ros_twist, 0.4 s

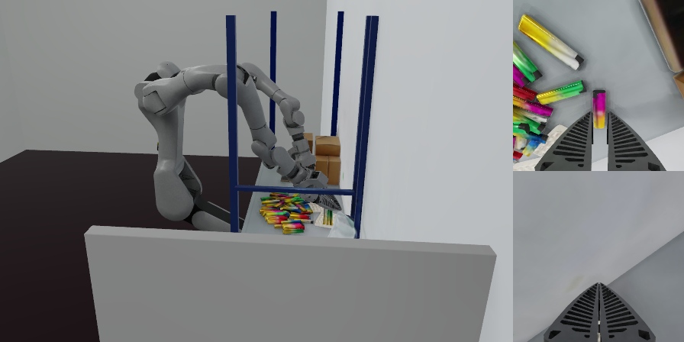R 680 -150 87, 72 20 -67, -34 -74 -59, 0. L 590 190 23, 30 -23 -93, 62 78 0, 25. Camera 527 -1767 824, -9 93 -34, 99 10 0

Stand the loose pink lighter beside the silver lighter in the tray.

right_twist: {linear: {x: 0.000, y: 0.000, z: 0.000}, angular: {x: 0.00, y: 0.00, z: 0.00}}
right_gripper: {position: 0.000}
left_twist: {linear: {x: 0.001, y: 0.001, z: -0.004}, angular: {x: 0.00, y: 0.00, z: 0.00}}
left_gripper: {position: 0.026}
